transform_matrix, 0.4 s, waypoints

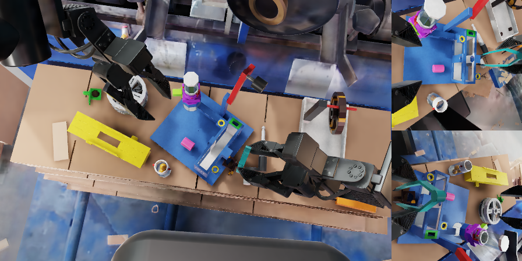R 283 -70 48, 16 67 -72, 96 -27 -3, 43. L 368 143 74, -25 -51 -82, -90 44 -1, 54. Camera 148 24 773, 25 4 -97, 16 -99 0
right matrix: 0.213 0.963 0.163 0.283 0.689 -0.266 0.674 -0.070 0.693 -0.031 -0.721 0.048; gripper: 0.043
left matrix: -0.368 -0.897 -0.246 0.368 -0.736 0.443 -0.512 0.143 0.569 -0.007 -0.823 0.074; gripper: 0.054

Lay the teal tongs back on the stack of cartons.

right matrix: 0.213 0.964 0.162 0.283 0.689 -0.265 0.674 -0.070 0.693 -0.032 -0.720 0.048; gripper: 0.041
left matrix: -0.419 -0.878 -0.231 0.371 -0.777 0.478 -0.410 0.154 0.470 0.008 -0.882 0.037
